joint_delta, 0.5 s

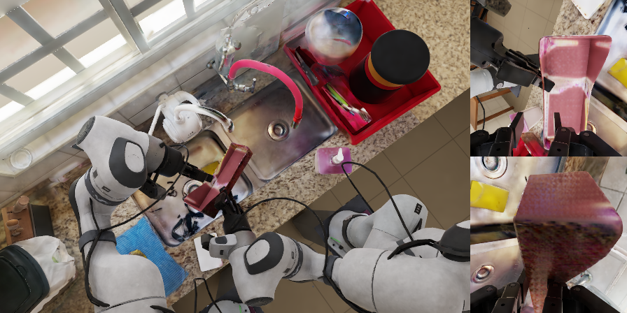R joints 24 -14 34 -151 -65 132 7, 367 17 235, 75 -23 -61, 66 27 71, 25. L joints 23 12 -39 -104 -25 87 -131, 439 40 333, -52 -39 -76, 69 33 -64, 40. Camera 318 16 1214, 13 -9 -99, -58 -82 0

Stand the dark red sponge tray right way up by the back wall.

R504533533542467453540475 L500500500500500500500501
